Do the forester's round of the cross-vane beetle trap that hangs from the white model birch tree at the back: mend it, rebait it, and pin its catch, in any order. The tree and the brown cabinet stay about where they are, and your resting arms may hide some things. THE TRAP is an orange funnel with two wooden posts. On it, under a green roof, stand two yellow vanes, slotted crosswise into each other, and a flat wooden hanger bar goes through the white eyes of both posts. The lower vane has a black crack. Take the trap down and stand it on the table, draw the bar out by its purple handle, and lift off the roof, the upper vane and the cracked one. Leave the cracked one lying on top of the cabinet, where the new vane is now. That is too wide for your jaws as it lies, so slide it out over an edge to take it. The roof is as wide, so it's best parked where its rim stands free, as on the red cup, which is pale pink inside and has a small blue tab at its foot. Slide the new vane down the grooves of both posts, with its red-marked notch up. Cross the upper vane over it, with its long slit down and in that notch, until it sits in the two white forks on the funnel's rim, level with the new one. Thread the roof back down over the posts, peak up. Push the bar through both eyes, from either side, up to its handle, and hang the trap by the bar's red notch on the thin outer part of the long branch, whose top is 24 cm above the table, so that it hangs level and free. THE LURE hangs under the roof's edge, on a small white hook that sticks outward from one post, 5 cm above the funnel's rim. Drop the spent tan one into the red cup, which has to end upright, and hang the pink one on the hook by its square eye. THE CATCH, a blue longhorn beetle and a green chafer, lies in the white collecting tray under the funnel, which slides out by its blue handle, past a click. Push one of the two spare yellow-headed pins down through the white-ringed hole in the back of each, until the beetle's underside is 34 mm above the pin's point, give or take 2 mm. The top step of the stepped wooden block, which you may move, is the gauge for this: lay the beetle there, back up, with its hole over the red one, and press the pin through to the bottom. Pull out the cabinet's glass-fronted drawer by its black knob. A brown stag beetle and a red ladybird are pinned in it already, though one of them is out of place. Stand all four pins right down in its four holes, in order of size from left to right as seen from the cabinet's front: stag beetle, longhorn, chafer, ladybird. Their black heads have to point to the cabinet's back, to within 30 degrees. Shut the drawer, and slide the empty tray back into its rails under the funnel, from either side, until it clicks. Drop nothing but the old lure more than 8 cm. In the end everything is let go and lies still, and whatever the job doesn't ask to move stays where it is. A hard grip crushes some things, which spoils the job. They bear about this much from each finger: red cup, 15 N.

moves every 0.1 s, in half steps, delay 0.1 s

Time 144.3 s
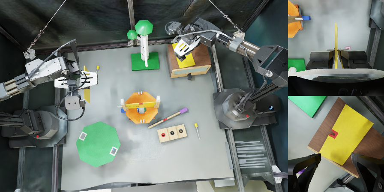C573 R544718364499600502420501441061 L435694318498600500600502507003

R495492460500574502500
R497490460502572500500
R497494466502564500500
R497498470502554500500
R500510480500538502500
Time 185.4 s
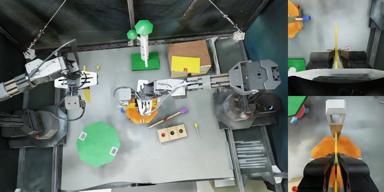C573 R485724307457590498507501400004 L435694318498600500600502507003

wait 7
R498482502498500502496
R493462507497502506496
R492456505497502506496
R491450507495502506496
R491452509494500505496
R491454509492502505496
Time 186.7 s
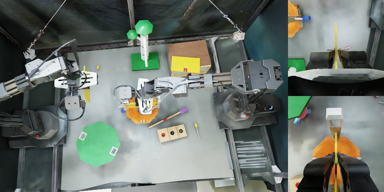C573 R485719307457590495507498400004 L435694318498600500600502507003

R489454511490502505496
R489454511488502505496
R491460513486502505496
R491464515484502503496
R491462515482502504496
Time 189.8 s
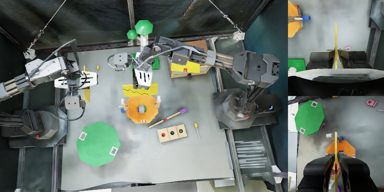C573 R485691316459587471506471405004 L435694318498600500600502507003

hold
hold
hold
R498496502
R498496502
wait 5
R507484511508500503496
R518468523515502507496
R534442539525506516496
R549424552532508519496
R561426561538510519496
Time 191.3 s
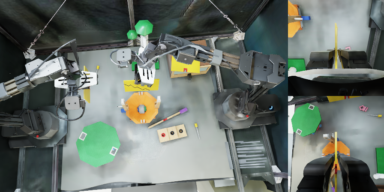C573 R487685321454586480506481402004 L435694318498600500600502507003

R566432565540510519496
R566452565537510515496
R564470565535510511496
R553482554529508506496
R553500554528508502496
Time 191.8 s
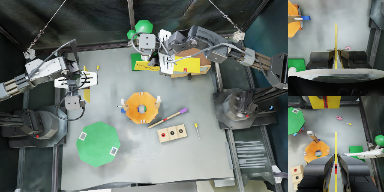C573 R500671335442581507499508400004 L435694318498600500600502507003

R555512557530508501496
R551516556528508500496
R551526556528508498496
R551540556528506494496
R553548556528506494496
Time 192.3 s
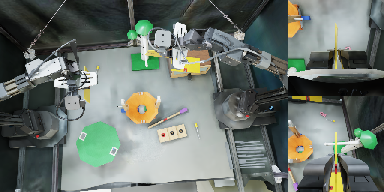C573 R512673347442576528493530405004 L435694318498600500600502507003

R553556556527506492496
R551560552525504490496
R550564550525504488496
R535546533517502490496
R533546531517502492496
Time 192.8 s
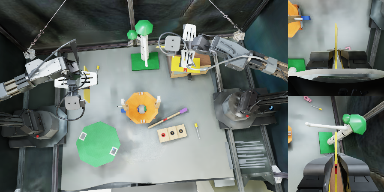C573 R521681357446572543492546412004 L435694318498600500600502507003

R541554537519502490496
R550562544521504490496
R535544531515504493496
R537544533515502493496
R543550538519500490496
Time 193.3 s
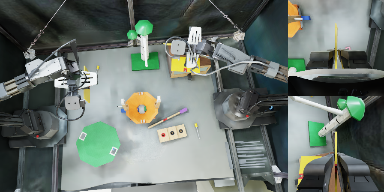C573 R529689365449568553493558419004 L435694318498600500600502507003

R554556547521502490496
R539542533513502493496
R541542531513500491496
R549548534517500488496
R558552541519500488496
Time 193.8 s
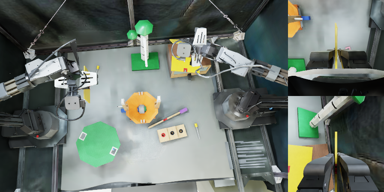C573 R538696373452562562495568427004 L435694318498600500600502507003

R553550536515500489496
R546548524511498489496
R538546517509498491496
R525536508503498494496
R516538503501498494496
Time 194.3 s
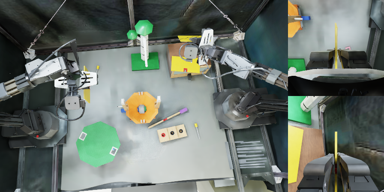C573 R548704380455557569498577436004 L435694318498600500600502507003

R510538501499498494496
R510538499499500492496
R508538499497500494496
R506538497497498494496
R504540498497498494496
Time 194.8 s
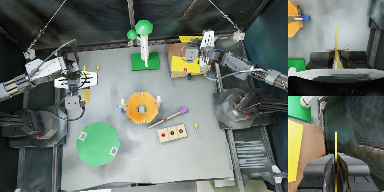C573 R549706380454555570499578437004 L435694318498600500600502507003

R504538498495500494496
R504536496497500492496
R506538495497500494496
R504532496497498494496
R504528496495498492496
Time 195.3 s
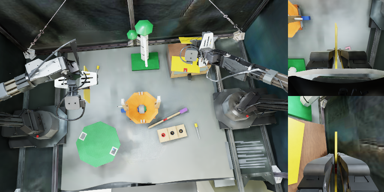C573 R550709381455555570498578437004 L435694318498600500600502507003

R503526494495498492496
R504524496495500494496
R504520496
R504522496497500494496
R504520496
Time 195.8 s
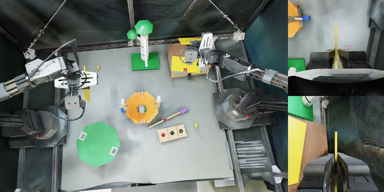C573 R549710381455556570499578437004 L435694318498600500600502507003

R506522497495500494496
R504522496495498494496
R504520496
R504520498
R504520498
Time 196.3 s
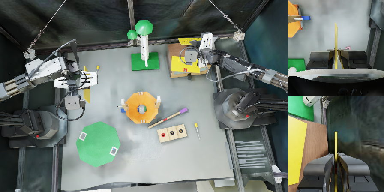C573 R549710380454556569500578437004 L435694318498600500600502507003

R506520497
R504520498
R504520496
R506520497
R504520498
R506520497
R506520497
R506520497
R504520496
R504520496
R504520496
R506520497
R506520497
